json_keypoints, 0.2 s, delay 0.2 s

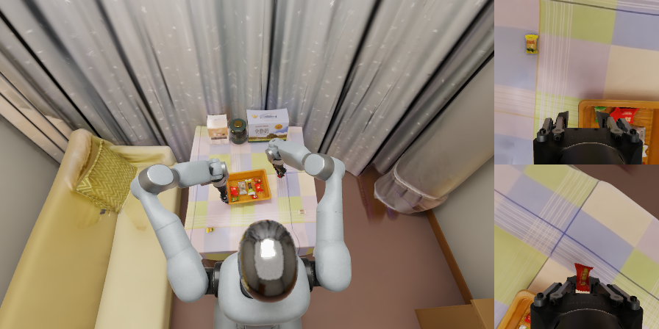R 601 -174 109, 2 -16 -99, -85 -52 7, 20. L 467 141 116, -6 -11 -99, 99 10 -7, 46. Camera -125 44 1415, 53 -2 -85, -5 -100 -1
{"right": {"points": [599.2, -154.7, 227.8, 618.2, -163.2, 107.9, 584.3, -183.9, 110.6]}, "left": {"points": [474.3, 154.6, 235.4, 500.4, 144.5, 114.1, 434.5, 137.9, 118.6]}}

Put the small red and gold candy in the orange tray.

{"right": {"points": [548.3, -48.8, 221.1, 550.6, -66.1, 101.9, 530.6, -73.2, 104.4]}, "left": {"points": [370.1, 209.4, 200.3, 400.4, 209.1, 79.5, 334.1, 202.8, 81.3]}}
